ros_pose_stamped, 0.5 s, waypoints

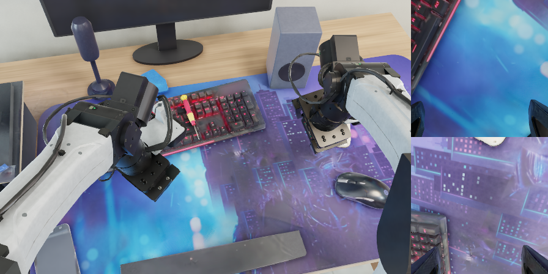R 392 -290 117, 34 -1 -94, -93 -17 -33, 65. L 354 43 126, 26 -15 -95, -76 -64 -11, 86. Camera -15 4 751, 56 -11 -82, -19 -98 0
right_pose: {position: {x: 0.3919, y: -0.2903, z: 0.1173}, orientation: {x: -0.752, y: 0.636, z: -0.134, w: 0.109}}
right_gripper: {position: 0.0649}
left_pose: {position: {x: 0.3543, y: 0.0427, z: 0.1262}, orientation: {x: 0.893, y: -0.423, z: 0.153, w: 0.012}}
left_gripper: {position: 0.0864}

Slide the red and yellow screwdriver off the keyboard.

right_pose: {position: {x: 0.4692, y: -0.1617, z: 0.1121}, orientation: {x: -0.922, y: 0.239, z: -0.283, w: 0.109}}
right_gripper: {position: 0.0502}
left_pose: {position: {x: 0.4734, y: 0.1432, z: 0.1088}, orientation: {x: 0.968, y: -0.081, z: 0.202, w: 0.126}}
left_gripper: {position: 0.0950}
